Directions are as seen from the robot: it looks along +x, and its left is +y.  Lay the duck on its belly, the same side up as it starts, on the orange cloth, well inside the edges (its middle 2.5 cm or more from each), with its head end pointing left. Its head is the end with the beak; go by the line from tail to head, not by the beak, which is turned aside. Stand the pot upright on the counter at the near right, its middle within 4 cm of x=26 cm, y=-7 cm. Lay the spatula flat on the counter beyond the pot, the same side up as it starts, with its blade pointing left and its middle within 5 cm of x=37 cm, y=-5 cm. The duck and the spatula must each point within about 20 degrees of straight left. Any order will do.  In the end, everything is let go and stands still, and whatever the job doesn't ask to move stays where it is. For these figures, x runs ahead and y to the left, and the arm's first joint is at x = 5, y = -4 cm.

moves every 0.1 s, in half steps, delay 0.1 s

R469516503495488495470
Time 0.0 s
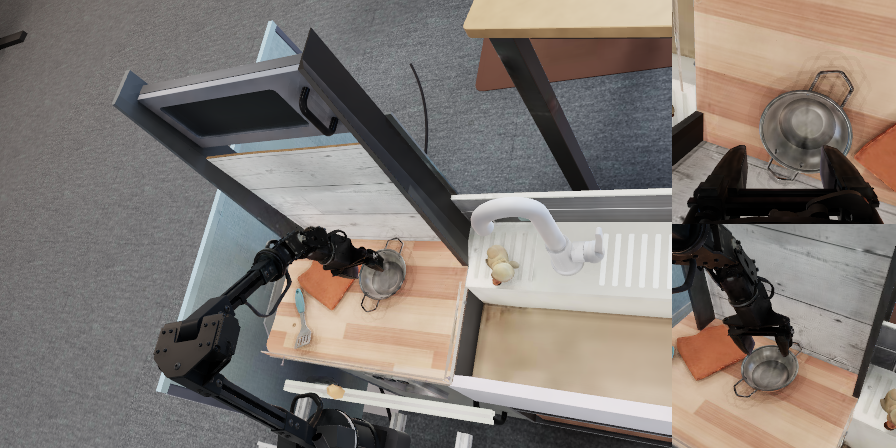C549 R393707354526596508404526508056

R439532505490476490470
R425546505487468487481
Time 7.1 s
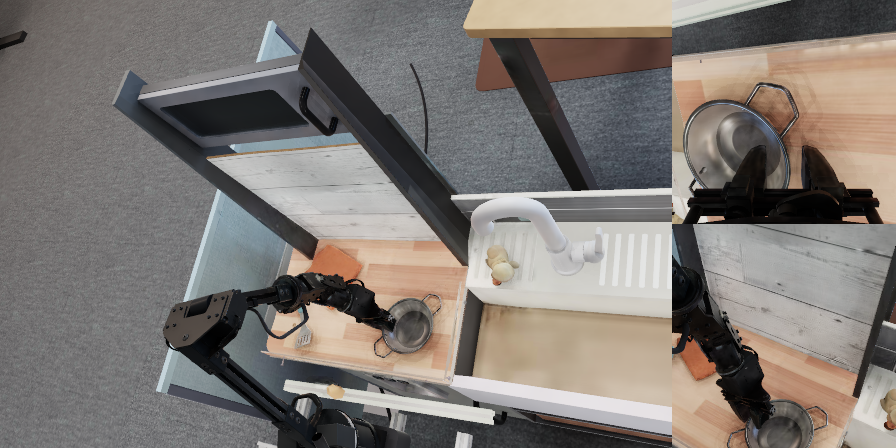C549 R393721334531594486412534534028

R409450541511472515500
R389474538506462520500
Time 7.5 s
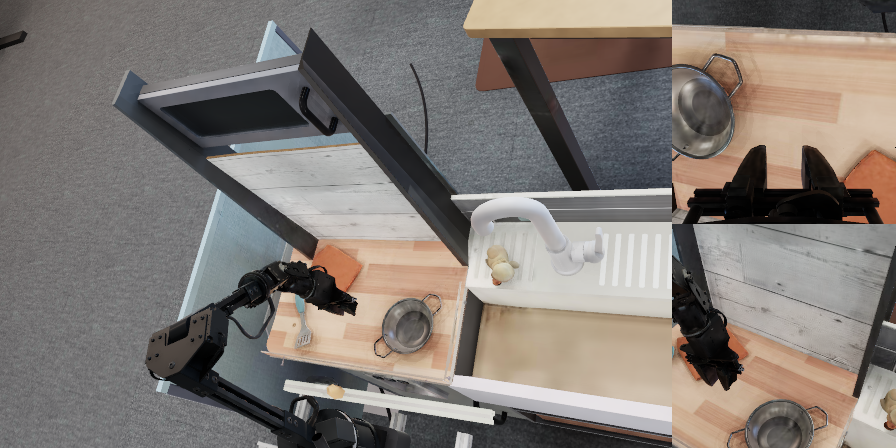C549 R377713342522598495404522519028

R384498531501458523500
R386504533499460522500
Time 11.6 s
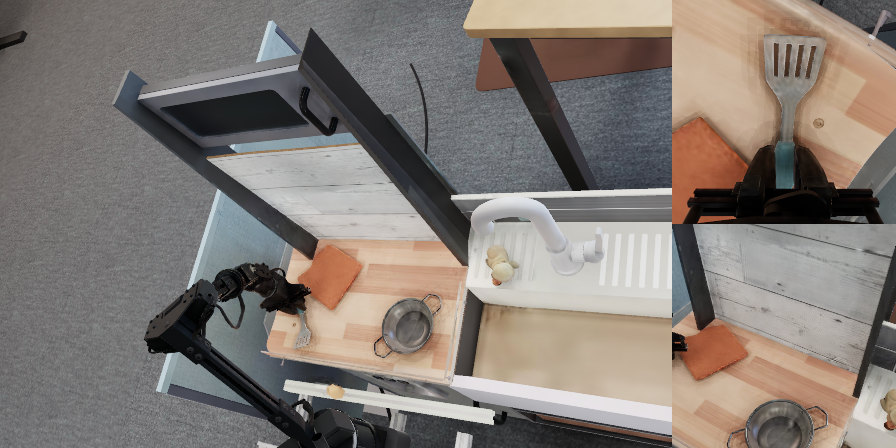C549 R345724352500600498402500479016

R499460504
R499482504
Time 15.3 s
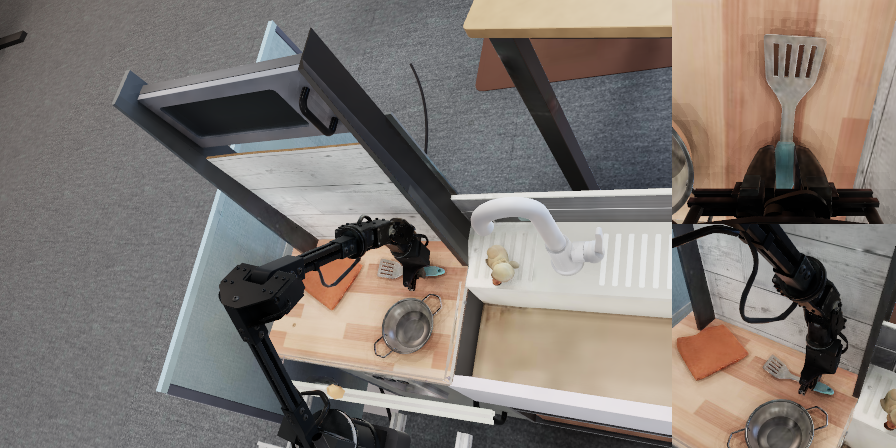C549 R410726356499600500519500598016

R498504498
R498504500500500502527
R500502500500502502527
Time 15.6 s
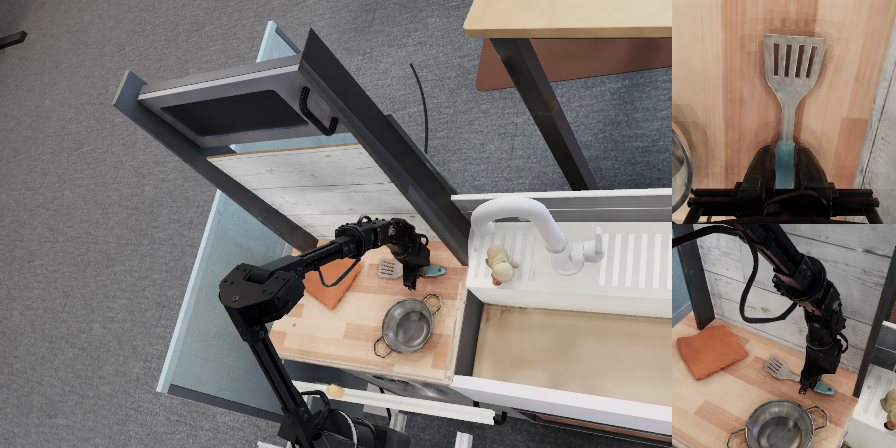C549 R410726356500600500519500598018

R498502498498500502522
R500496502502500500505
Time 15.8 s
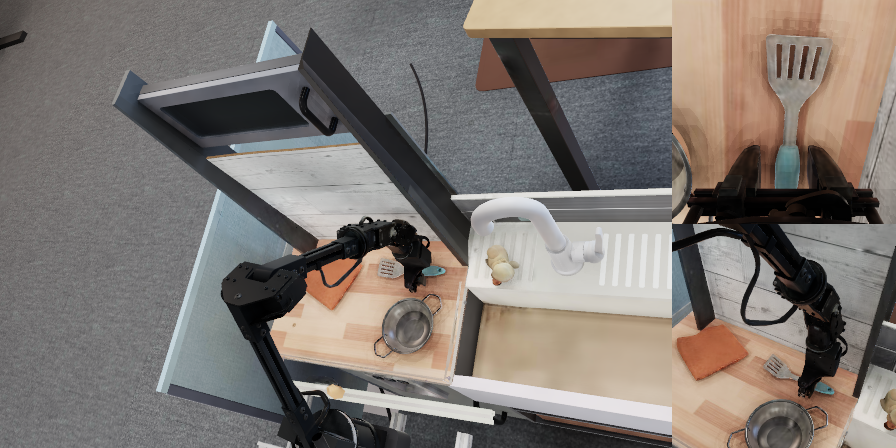C549 R410727356499600499519501598038

hold
R500496500
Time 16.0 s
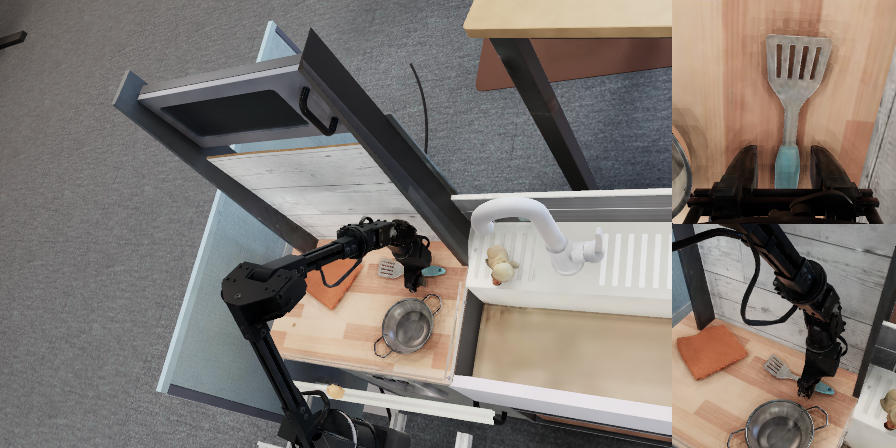C549 R410727356499600499519501598041

R502496502
R500460498
R499424494
R505416470507470506509
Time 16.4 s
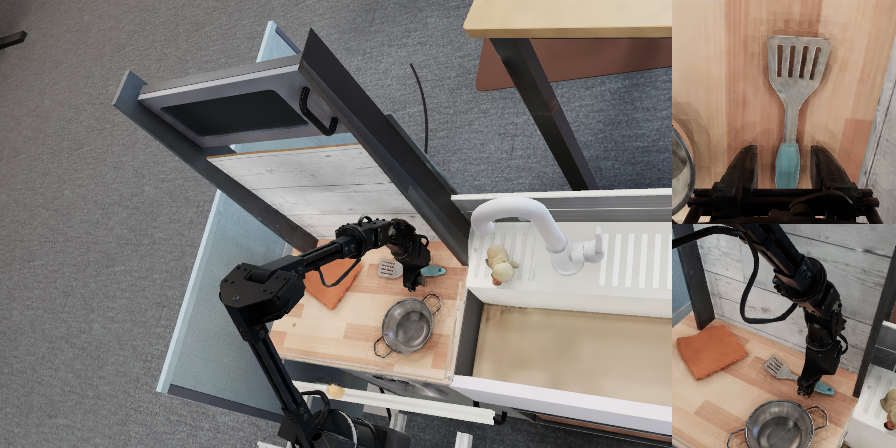C549 R410724356499600499519501598041

R508426448516440512509
R516456432517432516506
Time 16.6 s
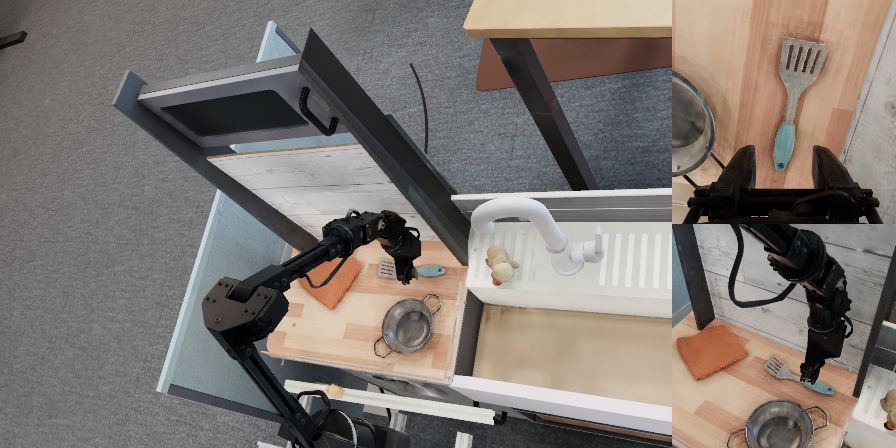C549 R410715354497600504501496600046

R520476433519430517500
R531490444524432512500
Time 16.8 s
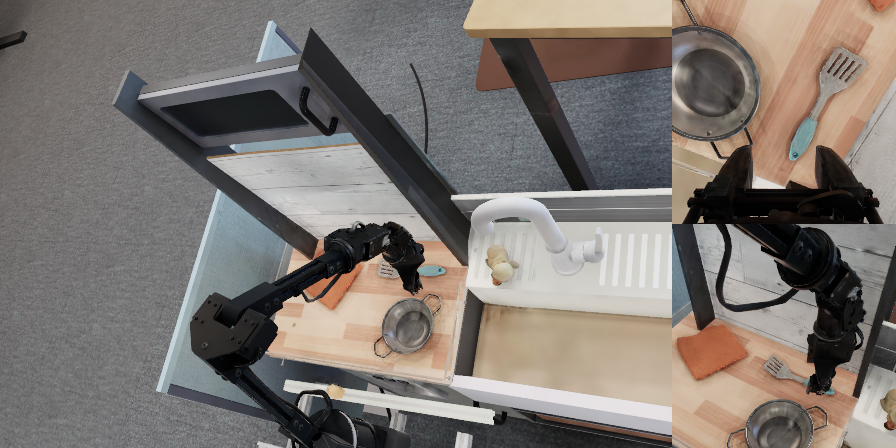C549 R412711348490599508474489596048

R541496454529436507500
R548500470535436500500
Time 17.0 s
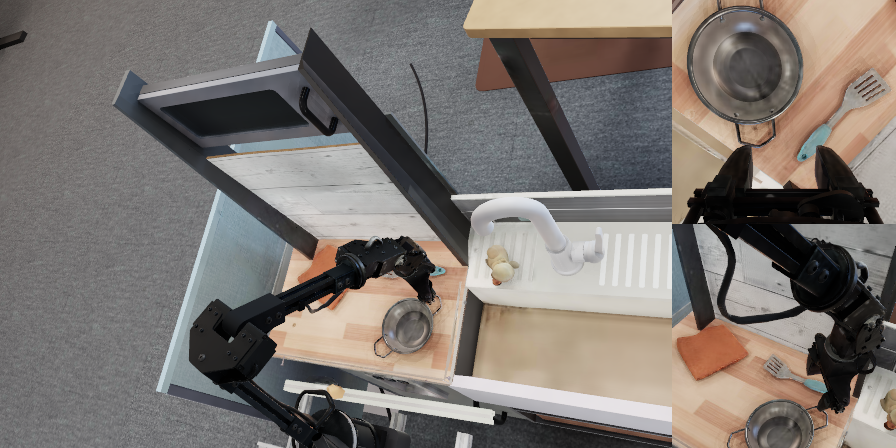C549 R415711343484598514449480584048

R552504477538434494500
R555508486538434484500
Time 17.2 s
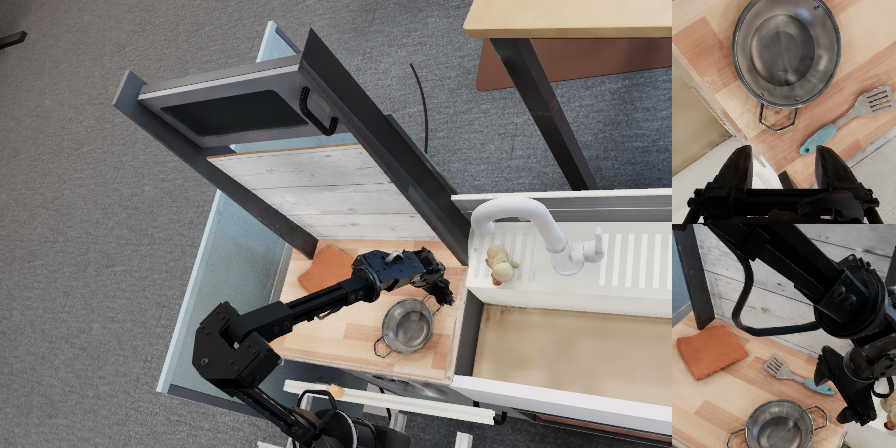C549 R420710341481596522428471564048

R557510493540436478500
R558510497537438472500
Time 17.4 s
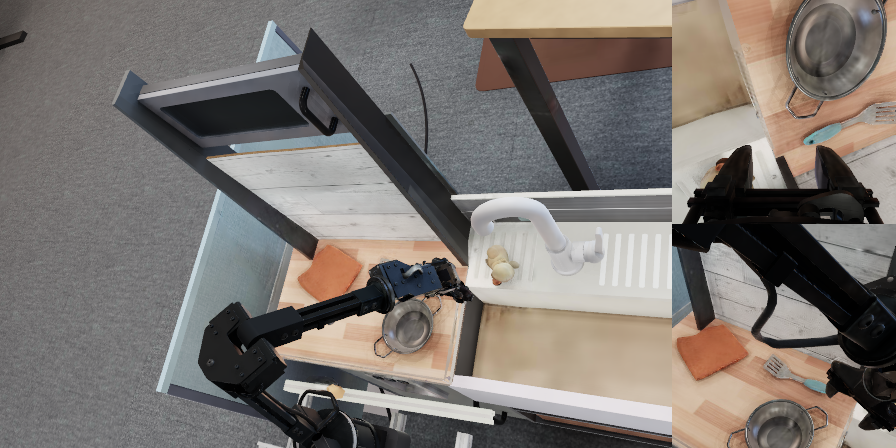C549 R425711339481593531413469538048

R563512496537440465500
R570510498536444459500
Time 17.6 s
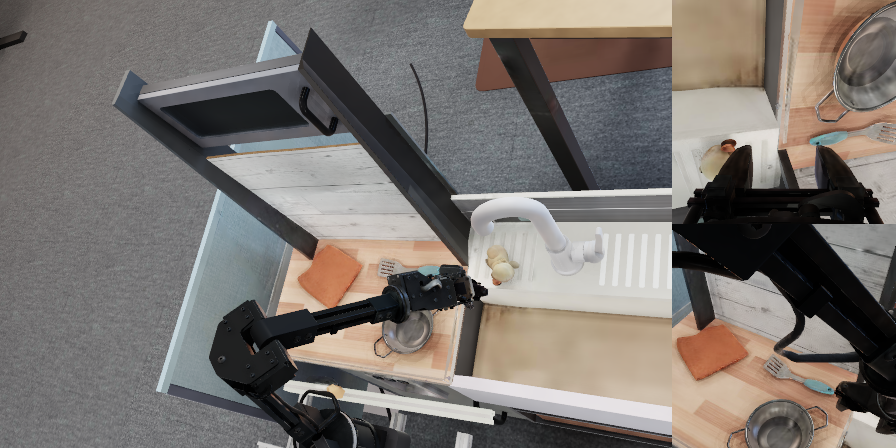C549 R430712339482591539403476511048

R575512497532450458500
R546508494517476477500
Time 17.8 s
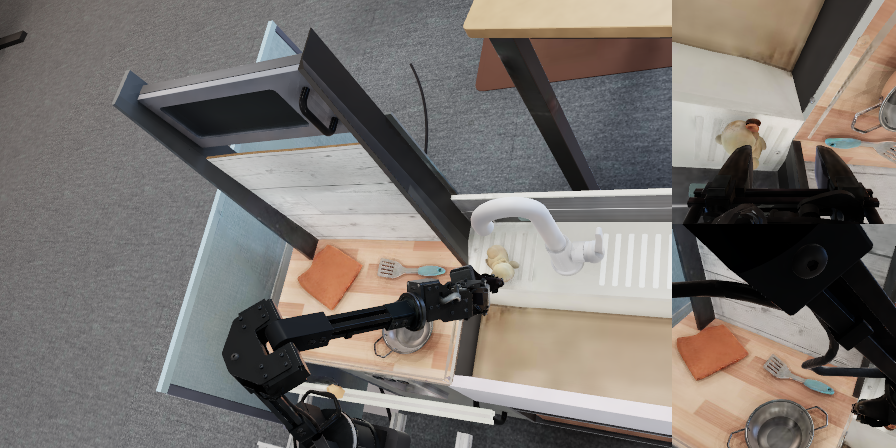C549 R437713339487587547401492487048

R517504496505498495500
hold
